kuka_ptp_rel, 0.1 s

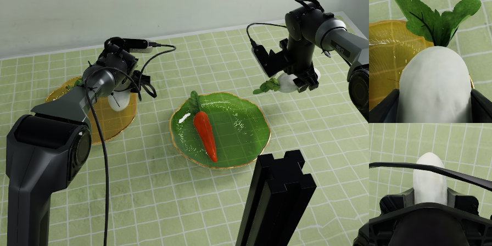R joints 2 116 -93 -14 61 -91, 448 -326 109, 21 -24 -95, -97 -17 -17, 48. L joints -28 127 -104 23 40 -28, 535 106 97, 59 2 -81, -15 -98 -13, 47. Camera -178 91 757, 64 -14 -76, -21 -98 0

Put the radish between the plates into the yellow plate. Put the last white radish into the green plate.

R: PTP_REL {A1 0.51, A2 -0.31, A3 0.19, A4 0.30, A5 0.32, A6 3.44}
R: GRIP(44.5)
L: PTP_REL {A1 0.41, A2 -0.25, A3 2.59, A4 2.71, A5 -1.62, A6 -4.07}
L: GRIP(44.5)
